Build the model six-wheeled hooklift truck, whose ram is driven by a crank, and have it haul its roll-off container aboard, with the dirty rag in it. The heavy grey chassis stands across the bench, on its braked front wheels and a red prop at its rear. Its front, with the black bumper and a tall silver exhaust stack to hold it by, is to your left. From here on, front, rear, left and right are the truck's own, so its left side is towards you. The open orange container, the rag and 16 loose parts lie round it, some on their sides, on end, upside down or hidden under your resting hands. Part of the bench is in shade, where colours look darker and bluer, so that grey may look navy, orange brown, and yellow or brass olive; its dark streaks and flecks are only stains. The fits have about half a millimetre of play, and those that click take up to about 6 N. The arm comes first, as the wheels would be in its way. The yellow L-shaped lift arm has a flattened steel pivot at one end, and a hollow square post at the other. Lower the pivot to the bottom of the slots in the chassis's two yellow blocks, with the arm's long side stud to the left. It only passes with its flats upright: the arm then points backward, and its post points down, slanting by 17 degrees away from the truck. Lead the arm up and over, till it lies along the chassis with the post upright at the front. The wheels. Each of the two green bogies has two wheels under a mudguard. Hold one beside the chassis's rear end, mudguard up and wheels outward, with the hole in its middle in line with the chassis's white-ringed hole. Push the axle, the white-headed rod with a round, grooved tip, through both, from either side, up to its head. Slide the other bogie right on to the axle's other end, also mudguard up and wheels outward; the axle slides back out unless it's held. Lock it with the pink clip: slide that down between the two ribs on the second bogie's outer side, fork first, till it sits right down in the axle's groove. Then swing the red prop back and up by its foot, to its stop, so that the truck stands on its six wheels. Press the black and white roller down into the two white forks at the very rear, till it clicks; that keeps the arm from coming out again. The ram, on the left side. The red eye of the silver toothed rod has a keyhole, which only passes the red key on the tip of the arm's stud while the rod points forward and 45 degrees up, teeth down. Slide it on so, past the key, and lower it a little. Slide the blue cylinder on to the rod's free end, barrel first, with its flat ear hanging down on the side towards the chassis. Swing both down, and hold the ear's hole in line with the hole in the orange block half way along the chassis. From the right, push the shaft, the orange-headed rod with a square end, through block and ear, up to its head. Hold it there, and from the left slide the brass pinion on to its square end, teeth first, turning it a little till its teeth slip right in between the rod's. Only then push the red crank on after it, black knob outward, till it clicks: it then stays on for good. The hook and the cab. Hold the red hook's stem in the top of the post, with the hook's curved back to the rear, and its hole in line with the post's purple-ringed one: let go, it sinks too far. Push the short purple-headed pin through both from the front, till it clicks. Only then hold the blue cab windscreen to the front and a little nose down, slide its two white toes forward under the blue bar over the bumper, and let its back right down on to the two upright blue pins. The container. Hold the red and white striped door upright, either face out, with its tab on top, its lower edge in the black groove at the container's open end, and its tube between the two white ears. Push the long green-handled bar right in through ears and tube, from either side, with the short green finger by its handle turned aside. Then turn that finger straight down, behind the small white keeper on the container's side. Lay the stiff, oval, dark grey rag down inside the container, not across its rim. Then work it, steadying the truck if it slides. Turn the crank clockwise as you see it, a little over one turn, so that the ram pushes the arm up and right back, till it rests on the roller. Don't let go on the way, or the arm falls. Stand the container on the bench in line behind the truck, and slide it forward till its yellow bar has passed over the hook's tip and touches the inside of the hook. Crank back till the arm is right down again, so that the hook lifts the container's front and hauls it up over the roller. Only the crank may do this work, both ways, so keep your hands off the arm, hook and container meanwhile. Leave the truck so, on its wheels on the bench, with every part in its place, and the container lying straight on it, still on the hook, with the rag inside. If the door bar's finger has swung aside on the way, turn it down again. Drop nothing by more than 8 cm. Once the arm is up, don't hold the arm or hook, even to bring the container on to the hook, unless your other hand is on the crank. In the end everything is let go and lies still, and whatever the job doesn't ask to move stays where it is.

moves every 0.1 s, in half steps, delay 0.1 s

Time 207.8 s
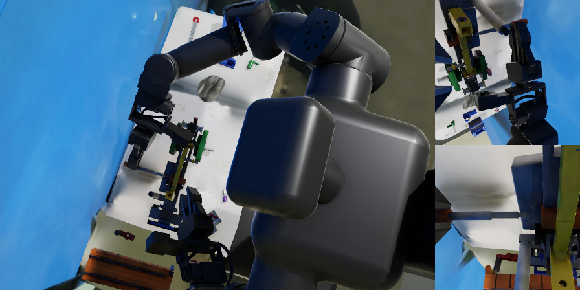C579 R439774289462565434480425437015e527706357 L481746268481550584553433552027e516688145

hold
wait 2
R502500495
R504500494
R508500494
R511500495
